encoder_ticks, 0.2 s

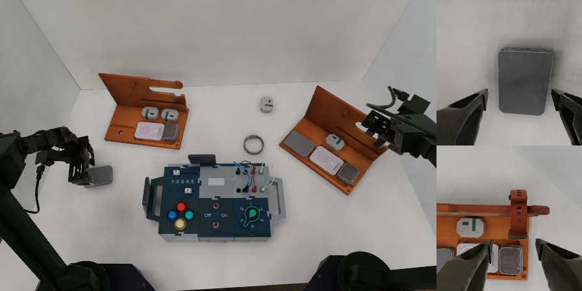R joints -17 -3 36 -16 33 36, 352 -454 177, 31 -27 -91, -67 -74 -1, 47. L joints 20 30 24 -4 41 -80, 342 406 40, -8 -2 -100, 98 17 -8, 67. Camera -3 -1 871, 46 0 -89, -3 -100 -2
1857,2016,2462,1861,2419,2462,47,2273,2384,2321,2007,2519,1134,67

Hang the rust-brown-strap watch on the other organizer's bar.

1849,2029,2463,1856,2405,2463,46,2273,2384,2321,2007,2519,1134,68
